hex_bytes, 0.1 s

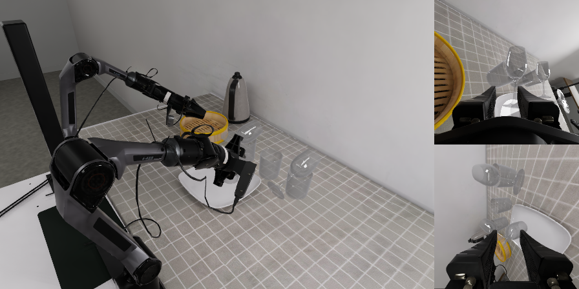R 64 495 662, 44 62 65, -40 78 -48, 40. L -58 512 1007, 90 39 -20, 17 -74 -65, 31. Camera 684, 0 54 84, 100 -1 0

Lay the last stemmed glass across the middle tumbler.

7C18007F382880271C971800800800800800800AEB
